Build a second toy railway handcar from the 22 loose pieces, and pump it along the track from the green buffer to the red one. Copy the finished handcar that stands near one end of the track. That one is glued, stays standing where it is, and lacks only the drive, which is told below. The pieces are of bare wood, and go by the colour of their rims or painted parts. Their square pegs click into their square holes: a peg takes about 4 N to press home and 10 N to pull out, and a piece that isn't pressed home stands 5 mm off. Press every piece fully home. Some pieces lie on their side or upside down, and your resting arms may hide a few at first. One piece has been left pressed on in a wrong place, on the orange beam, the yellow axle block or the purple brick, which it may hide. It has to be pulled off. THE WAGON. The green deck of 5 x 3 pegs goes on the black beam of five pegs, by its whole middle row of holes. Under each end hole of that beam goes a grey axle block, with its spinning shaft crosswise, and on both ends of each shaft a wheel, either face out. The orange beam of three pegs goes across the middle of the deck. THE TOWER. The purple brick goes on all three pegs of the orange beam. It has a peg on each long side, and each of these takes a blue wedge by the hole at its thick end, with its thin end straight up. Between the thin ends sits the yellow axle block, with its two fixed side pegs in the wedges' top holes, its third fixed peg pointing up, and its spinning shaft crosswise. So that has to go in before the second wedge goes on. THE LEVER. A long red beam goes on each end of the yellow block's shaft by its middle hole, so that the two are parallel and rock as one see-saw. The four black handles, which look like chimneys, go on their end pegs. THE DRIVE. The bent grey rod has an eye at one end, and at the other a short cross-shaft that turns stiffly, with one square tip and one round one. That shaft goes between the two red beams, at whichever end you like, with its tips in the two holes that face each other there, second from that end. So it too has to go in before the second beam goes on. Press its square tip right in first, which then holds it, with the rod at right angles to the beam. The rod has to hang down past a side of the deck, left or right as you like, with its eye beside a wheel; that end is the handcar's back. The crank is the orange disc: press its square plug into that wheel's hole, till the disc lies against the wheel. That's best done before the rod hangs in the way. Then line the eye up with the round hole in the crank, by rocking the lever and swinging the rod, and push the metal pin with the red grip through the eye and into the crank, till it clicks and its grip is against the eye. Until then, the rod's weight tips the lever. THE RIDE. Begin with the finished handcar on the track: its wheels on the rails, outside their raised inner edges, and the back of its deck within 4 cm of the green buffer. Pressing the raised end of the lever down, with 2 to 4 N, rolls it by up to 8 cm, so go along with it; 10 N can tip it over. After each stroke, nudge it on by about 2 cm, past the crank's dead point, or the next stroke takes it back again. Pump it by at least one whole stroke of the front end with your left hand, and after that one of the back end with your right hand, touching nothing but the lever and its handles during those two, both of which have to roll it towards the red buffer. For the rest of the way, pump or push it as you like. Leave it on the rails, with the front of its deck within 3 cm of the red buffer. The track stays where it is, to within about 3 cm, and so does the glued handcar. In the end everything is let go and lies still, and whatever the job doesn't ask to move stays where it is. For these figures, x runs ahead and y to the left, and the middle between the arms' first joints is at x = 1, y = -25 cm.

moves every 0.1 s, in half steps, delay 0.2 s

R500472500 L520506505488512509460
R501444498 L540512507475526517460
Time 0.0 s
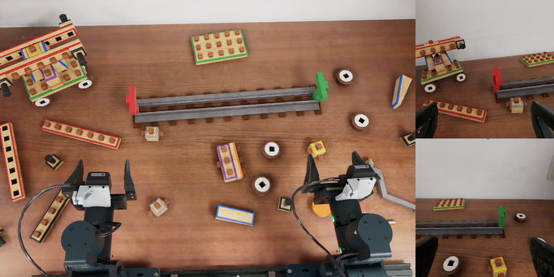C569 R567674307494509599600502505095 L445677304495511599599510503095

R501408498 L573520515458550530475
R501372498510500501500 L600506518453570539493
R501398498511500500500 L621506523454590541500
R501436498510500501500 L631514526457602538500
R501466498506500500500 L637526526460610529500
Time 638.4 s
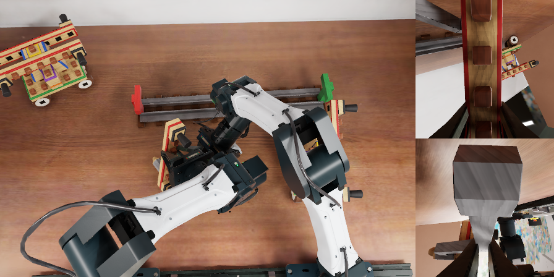C569 R493707308442556440563485424011 L478683312437545563423463449031

R533524459501482479490 L497428533536514525490
R533522459501482479490 L497428533535514527490
R532522458503482480490 L497426533535514527490
R532522458503482480490 L497426533535514527490
R542526445502474475490 L493400544550516539490
R552530429503466473490 L489372556563520551490
R552530431503466473490 L492374554563520550490
R551530433503466473490 L492378552559518548490
R551534433503464473490 L492384548558518546490
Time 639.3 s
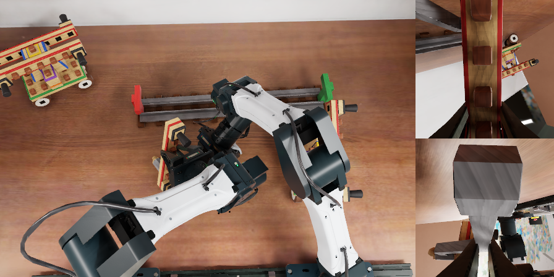C569 R493706308441555441563485424011 L478681312437542565423463449031

R552538431504464472490 L494388549555518542490
R551540433505464472490 L494390549553516542490
R551540433507464473490 L491390545553516542490
R549542432508462471490 L491392545552514539490
R551542433508462471490 L491392545552514539490
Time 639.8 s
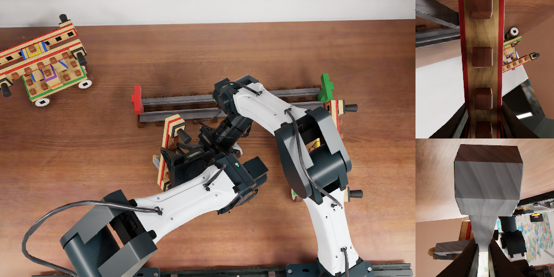C569 R493705308440553440562484423011 L478680313436538567423462449031

R551542433508462471490 L492394546552514539490
R551542433506462470490 L492394546552514539490
R551542433506464470490 L492394546550516539490
R551542433506464470490 L494394547550516539490
R551542433506464470490 L491394545548514540490
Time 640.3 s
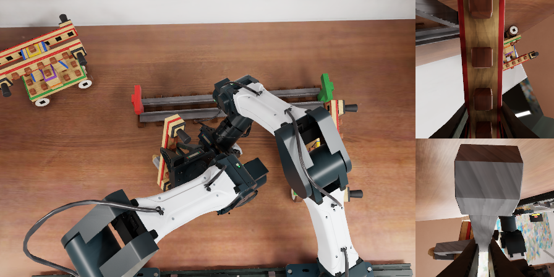C569 R493705308440553440562485423011 L478680313436537567423462448031

R549542432506462470490 L491394544550514539490
R549542432506462470490 L493394544551514537490
R551542433506464470490 L494394547551516537490
R534536457507478475490 L501438528526510517490
R520530479505490479490 L506482506503506499490
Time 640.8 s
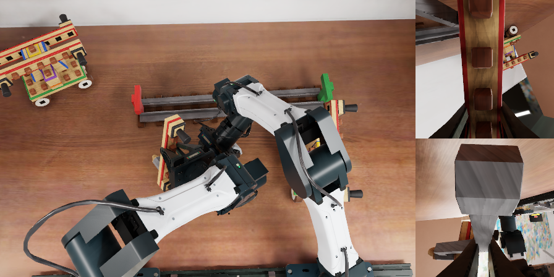C569 R493705308440553440563485424011 L478680313436537567423462448031

R509524493505498480490 L515508486488502485490
R499516508505506485490 L524532468473500474490
R498512506502506488490 L521524471476500479490
R501506504501504490490 L522516474481502483490
R501500504499506491490 L522506478484504486490
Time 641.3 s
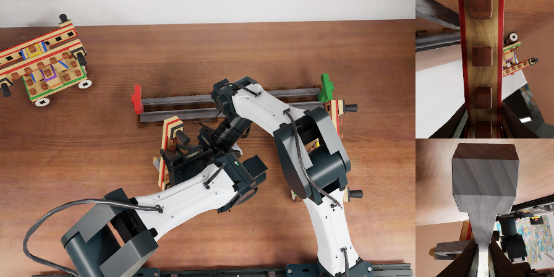C569 R493707308443557441562484424011 L478683312436544563423463447031

R500496506498506495490 L522502480488506487490
R502496507498508495490 L521500482489506488490
R500494506497508497490 L521500482489506488490
R500494506497508497490 L521498482489506488490
R500494506497508497490 L521498482489506488490
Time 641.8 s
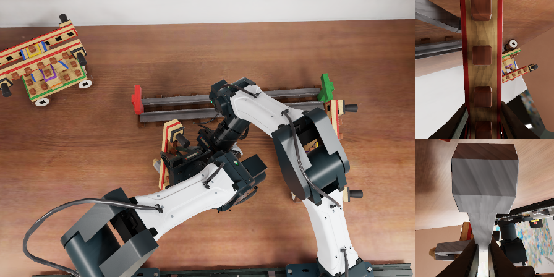C569 R493708308444558441563483424011 L478684312436546561423464447031

R495498509499504497490 L520496484491506490490
R490500509500500500490 L520494486493508491490
R486500516 L520494486493508491490
R482502521 L520494486493508491490
R483494519494508494490 L520494486493508491490
R486486510488512487490 L518492485493508491490
R490480503484514484490 L517490487494508494490
R506494496483514475490 L499478497500506506490
R517500493481514468490 L492478506502506511490
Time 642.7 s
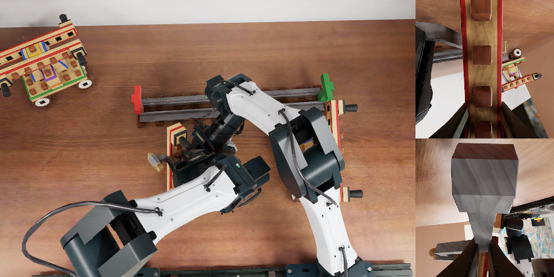C569 R488705310441556442560483422011 L482687309442555559419469449031

R521498495482514466490 L491482507502506511490
R520498496489510471490 L493484508505504510490
R519502500496506475490 L494488506506504508490
R519504500498502480490 L496494505504502506490
R521504501500500481490 L497498503
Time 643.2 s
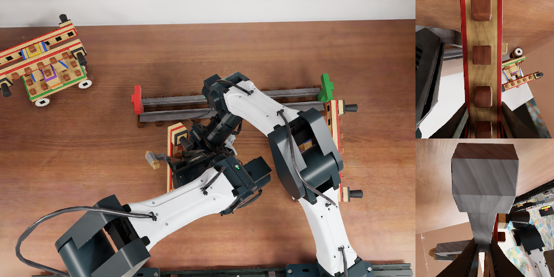C569 R488704309441554440552469421011 L481684309441553561419467451031

R521504501501498484490
R521506501503498484490
R518510502505498485490
R516510503505498487490 L498504499
R514506503503498491490 L499504497
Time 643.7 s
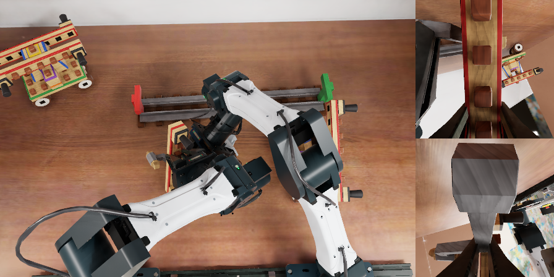C569 R489703309443556440551466421011 L481684310441551562419466451031

R507502505 L499504497
R503500503 L499504497
L498504499
hold
L499504497
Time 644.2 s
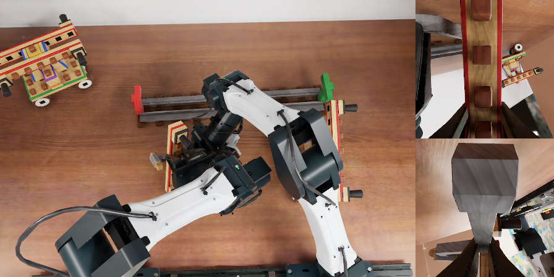C569 R490704309447559440550465421011 L481684310441551562419466451031

L499504497
L499504497
R509494493500502500490 L496504499
R515492486499504497490 L496504499
R514492484
R517494483498504495490
R519498481496504494490
R519502483496504494490
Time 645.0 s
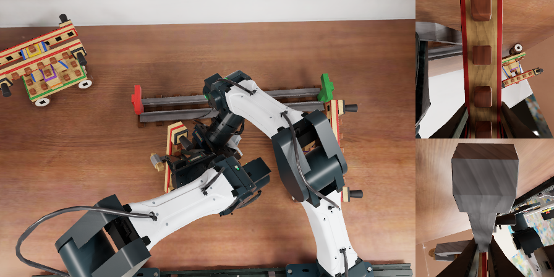C569 R491702308446560441549465420011 L480684310441551562420466451031

R518502485496504494490
R518502485496504494490
R519506488498504495490
R518510491
R517514493
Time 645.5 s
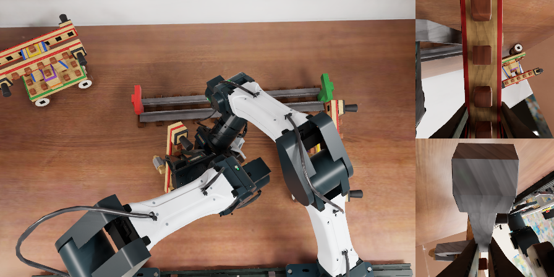C569 R493701305447560440548463420011 L480684310441551562420466451031

R517516493
R515514493
R513510494
R512508496
R512506496
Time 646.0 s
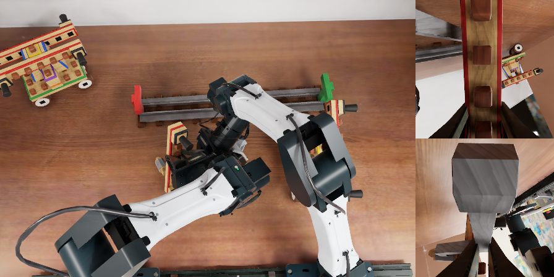C569 R494702305447560440547463420011 L480684310441552562420466451031

R512506496
R510506495
R508506496
R505504498
hold
hold
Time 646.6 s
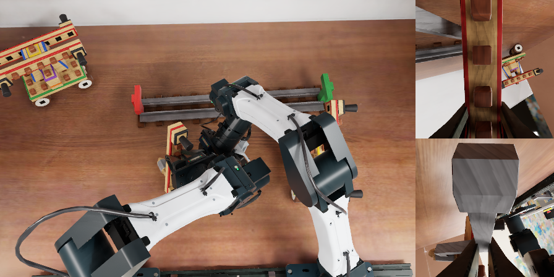C569 R495703304447560440546462420011 L480684310441552562420466451031

hold
hold
R503504499
R503506497
R506508496
R506510496
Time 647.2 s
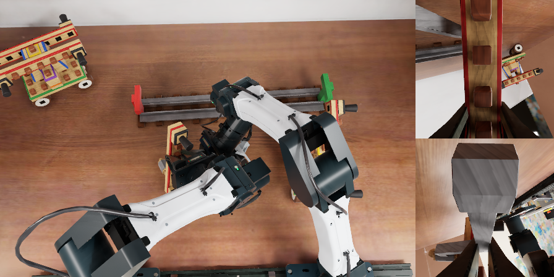C569 R496704304447560441546462420011 L480684310441552562420466451031

R505510498
R505510498
R505510498
R506510496
R503508497
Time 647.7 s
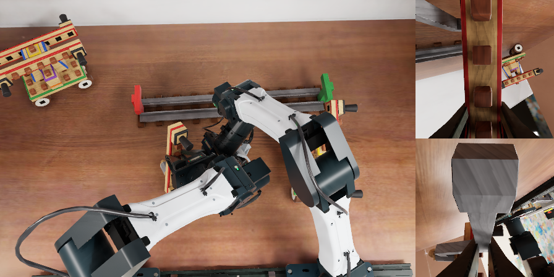C569 R497706304447560441546462420011 L481684309441552562419466451031

R503504497
hold
hold
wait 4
R499502502 L499498502
R496502505 L497498503
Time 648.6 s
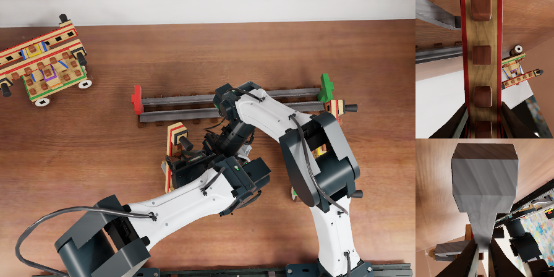C569 R497706303446560441546462420011 L481684309441552562419466451031

R495502507 L497498503
R495502509
R478510520507502505490
R467514529511504506490
R459518532513504506490
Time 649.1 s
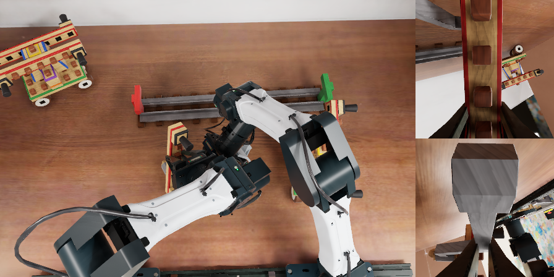C569 R497706304446561441546463419011 L481684309441552562419466452031

R467514522505504504490
R465512509507504505490
R462510499510504508490
R465508486506504506490
R478498479
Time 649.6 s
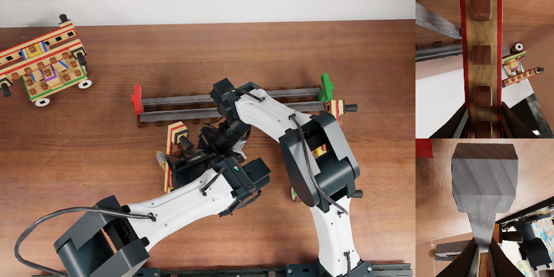C569 R492709310440564451546477414011 L480684310441551563419466452031

R476490485502504505490
R472490488506504506490
R472492484506502506490
R471492481504502506490
R477494486
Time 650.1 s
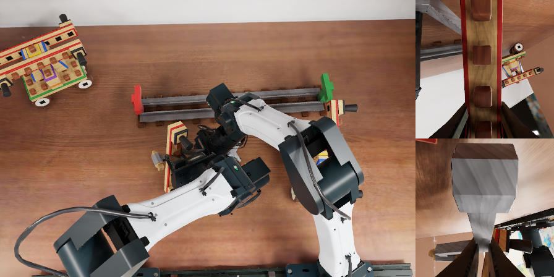C569 R489710308437564457545484412011 L480684310441551562419466452031

R486494487
R486494491
R487494494
R486494493
R486494493
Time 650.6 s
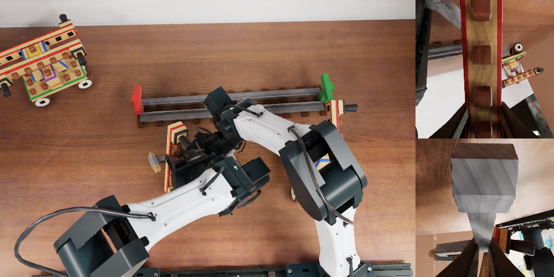C569 R488710307436564458544486411011 L480684310441551562419466452031

R487494494
R492494497
R496494501
R497496503
R497496501
